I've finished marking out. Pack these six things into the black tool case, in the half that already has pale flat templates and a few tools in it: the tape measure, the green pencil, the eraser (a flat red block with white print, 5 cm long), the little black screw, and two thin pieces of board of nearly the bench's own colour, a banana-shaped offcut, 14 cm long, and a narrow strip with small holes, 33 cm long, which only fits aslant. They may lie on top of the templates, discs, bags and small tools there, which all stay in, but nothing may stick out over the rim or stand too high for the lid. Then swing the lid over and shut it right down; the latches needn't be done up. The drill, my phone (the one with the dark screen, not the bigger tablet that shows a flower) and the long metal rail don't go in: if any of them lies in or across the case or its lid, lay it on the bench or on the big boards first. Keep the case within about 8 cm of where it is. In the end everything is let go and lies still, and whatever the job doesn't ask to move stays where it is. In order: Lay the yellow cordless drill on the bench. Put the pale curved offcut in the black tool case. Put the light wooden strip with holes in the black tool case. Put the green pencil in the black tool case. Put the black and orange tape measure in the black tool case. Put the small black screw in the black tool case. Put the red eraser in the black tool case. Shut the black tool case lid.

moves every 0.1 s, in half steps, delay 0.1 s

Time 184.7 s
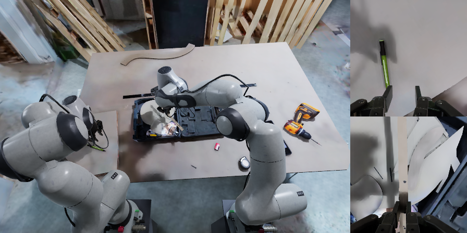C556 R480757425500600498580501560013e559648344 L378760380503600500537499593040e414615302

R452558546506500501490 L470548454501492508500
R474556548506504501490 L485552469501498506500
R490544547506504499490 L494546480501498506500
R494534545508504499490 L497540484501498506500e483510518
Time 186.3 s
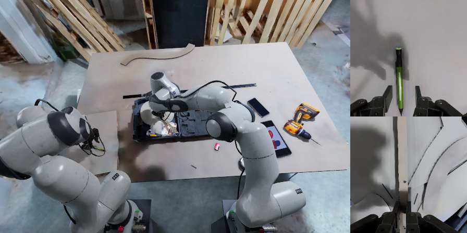C556 R475767427500600497580501561013e554658347 L374770376503600500534499594040e407618305

R490506529506502501490 L497500488499498506500
R492506527506502501490 L497500488501498506500
R492504525506502501490 L499500490
R494504525506502501490 L501500492
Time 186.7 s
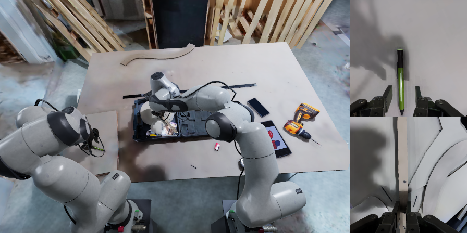C556 R475768427500600498580501561013e553659347 L374770375501600500534500594040e407618305

R494504525506502501490 L501498492
R494504525506502501490 L499498492
R494504525506502501490 L499496492
R494504525 L499496492
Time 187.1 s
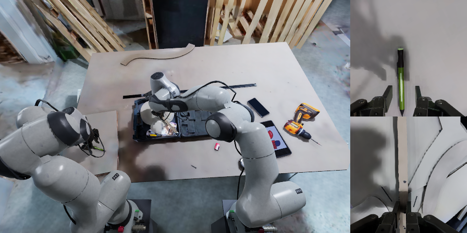C556 R475768428500600498580501561013e553659347 L374770375501600500534500594040e407618305

R494504521 L499496492
R493504513 L499496492
R495502506 L499496492
R494500503 L499496492
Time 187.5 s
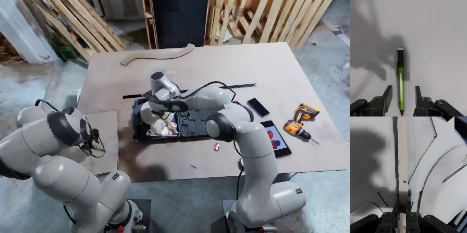C556 R475768430500600500580500560013e553660348 L374771375501600500534499594040e407618305

R494498501 L499496492
R496498498 L497494494
R496498498 L495494494
L496492496
